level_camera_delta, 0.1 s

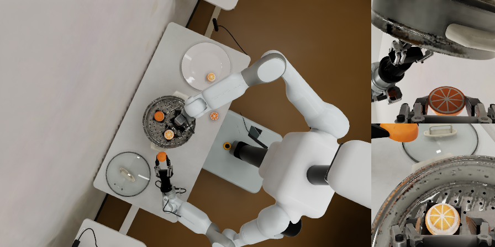R -74 1252 -6, -40 82 -41, -71 0 71, 69. L -115 1188 -130, -11 -28 95, -95 30 -3, 53. Camera 1466, 1 100 4, 100 -1 0

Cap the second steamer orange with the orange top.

R508467497494507502501 L498496515498503511489
